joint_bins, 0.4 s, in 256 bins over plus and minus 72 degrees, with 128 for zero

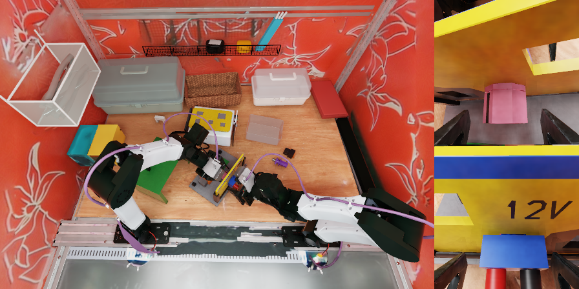R joints 57 70 13 26 1 0, 176 -36 59, 48 71 -51, 83 -55 1, 69. L joints -34 99 55 -27 47 91, 212 14 68, -23 -73 -64, -78 53 -33, 55. Camera -117 12 845, 51 3 -86, 2 -100 -2

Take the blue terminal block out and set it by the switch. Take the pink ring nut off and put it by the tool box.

127 128 131 126 130 130 191 128 128 128 128 128 128 153
